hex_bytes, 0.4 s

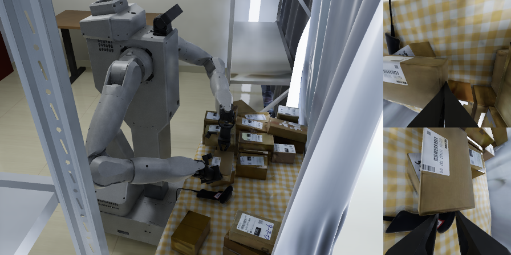R 132 1106 1175, 52 71 48, 84 -51 -18, 32. L 172 1103 1378, -7 97 -22, 20 23 95, 0. Base. Camera 1225, 0 56 83, 100 0 0

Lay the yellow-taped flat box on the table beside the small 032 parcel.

7C992D6C07DF7537F7A397DB8B16AF7247E37EAFFF800800800
